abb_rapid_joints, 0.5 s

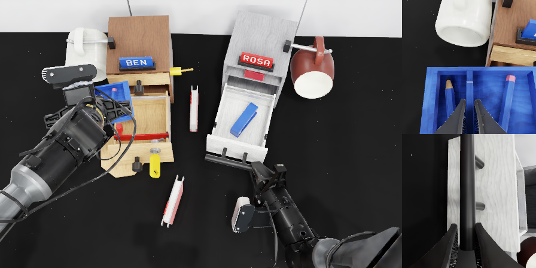R joints 42 99 -16 28 -57 -82, 303 -133 51, 86 30 -40, 46 -13 88, 13. L joints -33 90 -74 36 53 -60, 391 183 179, 62 14 -77, 21 -98 -2, 6. Camera 22 -14 884, 40 -1 -92, -2 -100 0
T_ROB_R: MoveAbsJ [42.4,99.3,-16.1,28.4,-57.0,-81.7], vmax, fine, tool0;
T_ROB_R: g_MoveTo 12.9;
T_ROB_L: MoveAbsJ [-32.9,90.3,-73.7,35.8,52.5,-59.5], vmax, fine, tool0;
T_ROB_L: g_MoveTo 5.8;

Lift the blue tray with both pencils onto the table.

T_ROB_R: g_MoveTo 0.0;
T_ROB_L: MoveAbsJ [-27.3,89.2,-62.9,41.7,44.1,-69.1], vmax, fine, tool0;
T_ROB_L: g_MoveTo 0.0;
